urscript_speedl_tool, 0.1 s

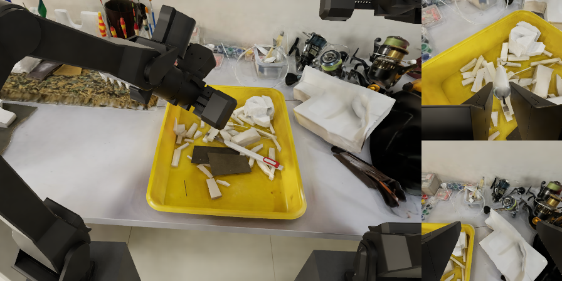R 257 216 501, 0 63 77, 100 1 -1, 86. L 2 408 496, 47 71 52, 75 -1 -66, 16. Camera 498, 2 73 69, 100 -2 0

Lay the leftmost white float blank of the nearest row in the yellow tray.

speedl(in_tool([0.000, 0.000, 0.000, 0.00, 0.00, 0.00]), a=5) # right
rq_move(0) # right
speedl(in_tool([-0.033, -0.002, 0.039, 0.00, 0.00, 0.00]), a=5) # left
rq_move(216) # left
